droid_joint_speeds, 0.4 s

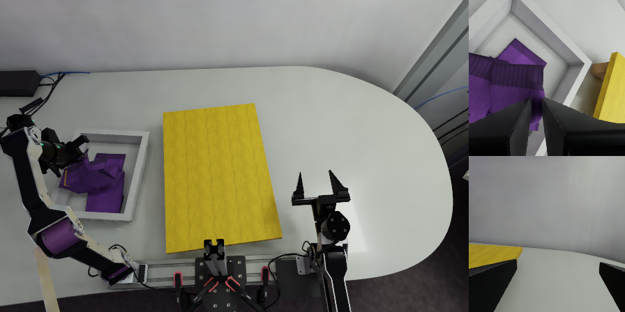R joints -1 1 0 1 -1 -4, 239 -296 210, 100 0 0, 0 -100 7, 89. L joints 31 97 88 -68 18 -1, 335 425 205, 36 -16 -92, 44 -84 32, 12. Camera -100 -25 1004, 46 -3 -89, -5 -100 1

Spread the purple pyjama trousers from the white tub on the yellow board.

[0.00, 0.00, 0.00, 0.00, 0.00, 0.00, 0.00, 0.02, -0.03, -0.01, 0.01, 0.02, 0.00, 1.00]
